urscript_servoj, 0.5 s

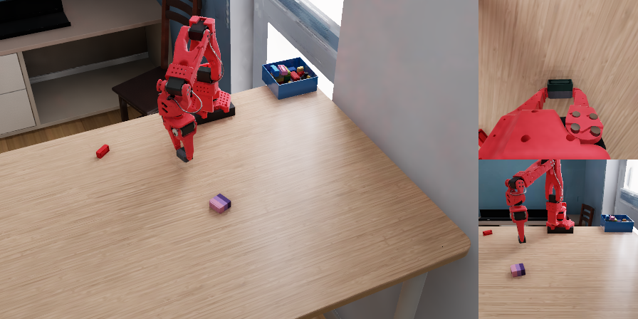R joints 43 2 24 65 63, -123 -139 39, 2 1 -100, 29 -96 0, 31. Camera -429 -1102 857, 32 70 -64, 91 -41 0
servoj([0.7496, 0.0267, 0.4262, 1.1350, 1.0910])
rq_move(187)

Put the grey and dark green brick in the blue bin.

servoj([0.2041, -0.1960, 0.3391, 1.4297, 1.1602])
rq_move(255)
